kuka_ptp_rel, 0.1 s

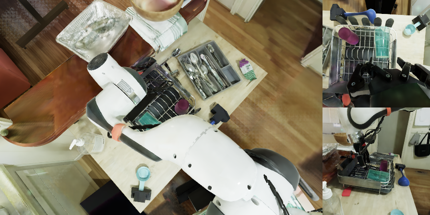R joints 20 47 -2 -64 1 92 -1, 634 216 183, -32 -11 -94, -32 95 0, 84. Camera 442 217 915, 23 -13 -97, -49 -87 0

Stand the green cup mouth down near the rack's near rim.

GRIP(84.1)
